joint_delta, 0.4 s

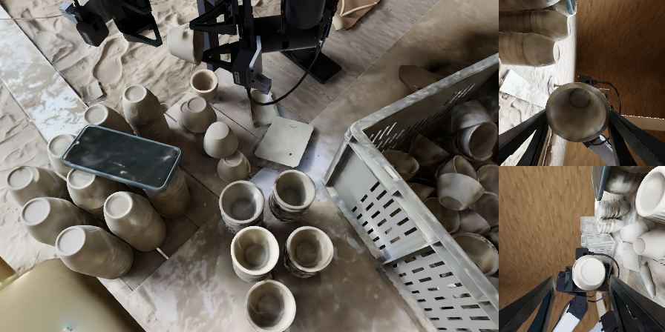R joints 26 105 57 47 -63 90, 337 120 207, 2 100 -2, -3 -2 -100, 65. L joints 32 57 20 24 69 -80, 285 200 194, 79 -61 -8, 9 -2 100, 69. Camera 513 572 574, -30 -33 -89, -75 67 0

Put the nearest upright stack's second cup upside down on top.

R498502498509499500499 L473477454644461399497
